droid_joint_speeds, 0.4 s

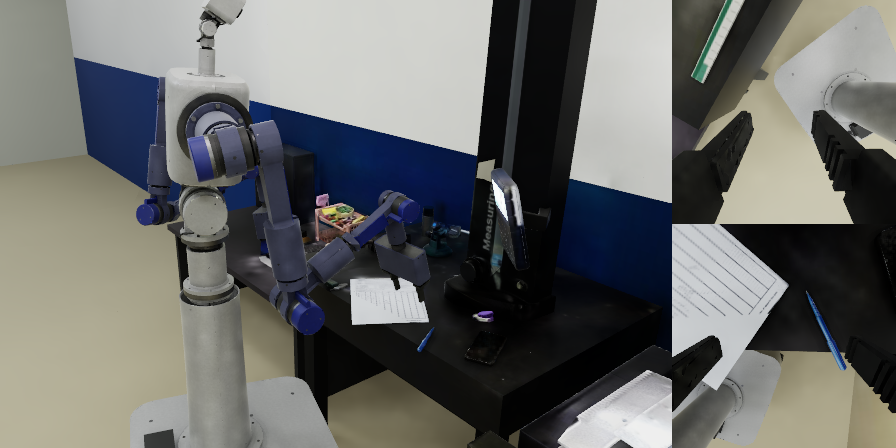R joints -75 92 78 -110 3 102 -7, 469 -201 121, 28 11 -95, 35 -94 0, 82. L joints 94 99 -50 -122 15 110 3, 208 237 102, 12 -8 -99, -57 -82 0, 38. Base. Camera -172 -1527 845, 29 89 -34, 95 -31 0

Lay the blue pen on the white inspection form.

[0.00, 0.00, 0.00, 0.00, 0.00, 0.00, 0.00, 0.00, 0.00, 0.00, 0.00, 0.00, 0.00, 0.00, 0.00, 0.54, 0.002, -0.019, 0.100]
